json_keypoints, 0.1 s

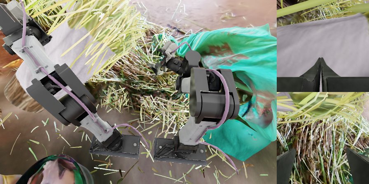R 390 1 281, 52 86 1, 83 -51 23, 86. L 376 460 399, 84 30 -45, 46 -83 31, 0. Camera -85 2 842, 45 8 -89, 10 -99 -4
{"right": {"points": [328.3, -102.2, 279.2, 346.3, 27.3, 268.5, 434.4, -26.3, 293.1]}, "left": {"points": [274.9, 423.5, 453.6, 380.3, 451.4, 402.5, 371.0, 468.0, 396.4]}}

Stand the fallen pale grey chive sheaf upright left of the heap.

{"right": {"points": [330.3, -107.9, 269.9, 347.4, 21.8, 260.2, 436.9, -31.9, 277.4]}, "left": {"points": [270.8, 409.7, 436.9, 374.7, 429.0, 379.2, 365.8, 445.3, 372.0]}}
